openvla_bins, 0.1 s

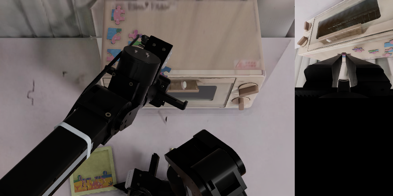R -66 209 1111, -92 -4 39, -21 89 -40, 0. L 19 -38 963, 34 -25 91, -87 -44 21, 7. Camera 1112, 0 -41 -91

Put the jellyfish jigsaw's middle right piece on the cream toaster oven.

128 128 128 128 128 128 0 133 118 133 128 123 119 0
